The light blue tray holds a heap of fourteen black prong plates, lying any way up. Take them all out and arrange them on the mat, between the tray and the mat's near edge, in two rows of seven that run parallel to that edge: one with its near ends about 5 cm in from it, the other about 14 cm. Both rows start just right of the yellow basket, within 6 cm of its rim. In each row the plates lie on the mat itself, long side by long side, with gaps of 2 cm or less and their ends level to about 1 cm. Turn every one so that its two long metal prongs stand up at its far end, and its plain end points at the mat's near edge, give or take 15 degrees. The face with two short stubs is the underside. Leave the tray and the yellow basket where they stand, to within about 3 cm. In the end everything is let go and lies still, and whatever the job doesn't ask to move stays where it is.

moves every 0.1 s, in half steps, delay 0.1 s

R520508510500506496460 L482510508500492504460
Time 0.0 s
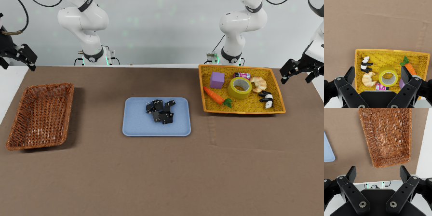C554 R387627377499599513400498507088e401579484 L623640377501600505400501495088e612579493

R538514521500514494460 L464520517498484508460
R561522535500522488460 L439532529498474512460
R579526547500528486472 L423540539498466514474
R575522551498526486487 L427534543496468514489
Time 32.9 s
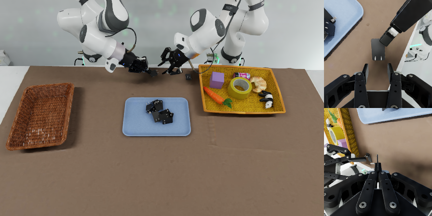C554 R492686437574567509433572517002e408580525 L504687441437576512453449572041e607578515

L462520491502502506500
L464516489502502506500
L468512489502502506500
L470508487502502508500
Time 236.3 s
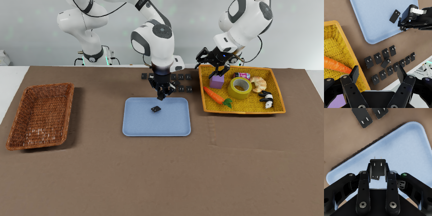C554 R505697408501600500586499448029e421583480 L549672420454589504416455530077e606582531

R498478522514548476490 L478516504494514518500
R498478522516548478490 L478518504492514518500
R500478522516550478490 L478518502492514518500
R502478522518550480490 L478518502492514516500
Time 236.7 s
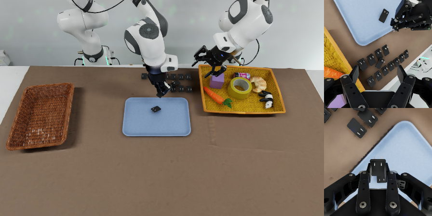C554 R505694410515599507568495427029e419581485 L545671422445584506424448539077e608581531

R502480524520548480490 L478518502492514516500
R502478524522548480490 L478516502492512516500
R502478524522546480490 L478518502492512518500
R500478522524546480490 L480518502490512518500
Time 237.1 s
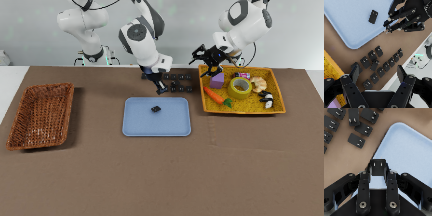C554 R504692413526596512547498412029e417580489 L541671424439579507432443546077e609581530

R502478524524546480490 L480518502490512516500
R502478524526546482490 L480518504490512516500
R502476526528544482490 L478518504490512516500
R502476526530544483490 L480520502490512516500
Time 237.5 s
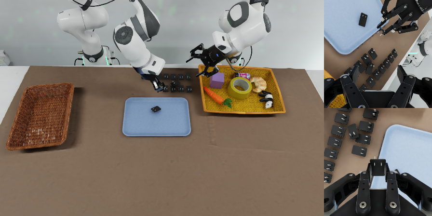C554 R504690415537592515528505404029e415579492 L537670425433574508440440552077e611581529

R502474528532542483490 L480520502490510516500
R501474530536542485490 L480520502490510516500
R503472532538540485490 L480520502490510516500
R503470532540538485490 L480520502490510516500
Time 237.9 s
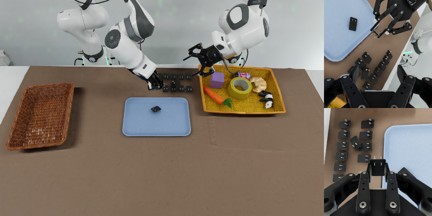C554 R503689417548586518506517402029e414578494 L533670427427568510449437559077e612580527

R505470532540536483490 L480520502490510516500
R505468532540536483490 L480520504488508516500
R505468532542536485490 L480520504488508516500
R505468532544534485490 L482522506488508516500
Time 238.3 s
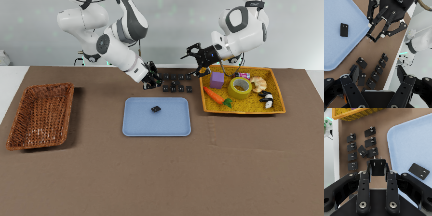C554 R502687420558578523486538408029e412578496 L528669428421561511460436566076e613580525

R505466532544534485490 L482522506490508516500
R507466530544532483490 L482522506490508516500
R507464530546532485490 L480520506490508516500
R507464530546530485490 L480520506490508516500
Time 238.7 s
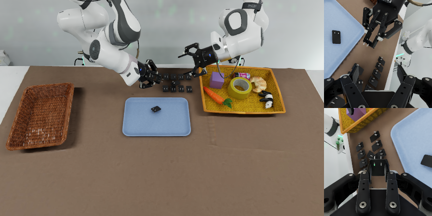C554 R502686424567569527473557422029e411578497 L525669430417554511469437571076e613579524

R508462528548528485490 L480520508490510516500
R508462528548528485490 L480520508490510516500
R506462526548528485490 L480520508490508516500
R506462526550526485490 L480520508488508518500
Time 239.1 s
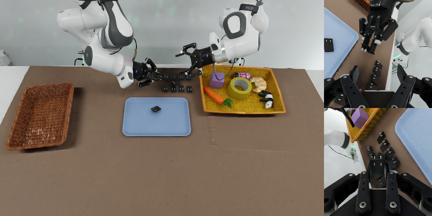C554 R501684427574560531466572440029e410578497 L521669431413549513477439575076e614579521

R508462526550524485490 L480520510488508518500
R508460524550522485490 L482520510488506518500
R508460522550522485490 L482520510490506516500
R508460520552520485490 L482520510490506516500
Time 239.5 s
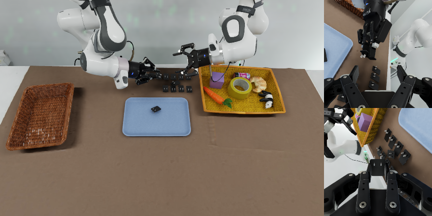C554 R500682430580549534462586464029e410578497 L517669432410541513486442580076e613578519

R508462520552520485490 L482520510490506516500
R508464518554518485490 L480522508488506516500
R508464516554518485490 L480522508488504516500
R510466514556516485490 L482522508490504516500
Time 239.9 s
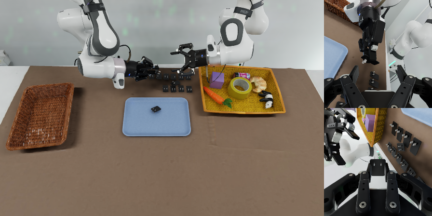C554 R499679434586536536464593495029e409578496 L513668434407532515495447585076e613578515

R510468510554514485490 L484522508490504514500
R512474502540508487490 L490524506494502510500
R512474500540508487490 L492524504494502508500
R512472500544508487490 L492522504494502508500
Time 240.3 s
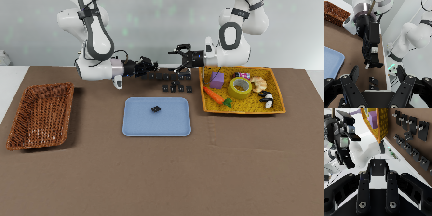C554 R499677438589525537466592519029e408578495 L510668435405526516501451587076e612578512

R512474498538506487490 L494522502496500506500
R510474496536506487490 L492522504494500508500
R510474494534506487490 L490522504494500508500
R510476492526504488490 L494524504496500506500
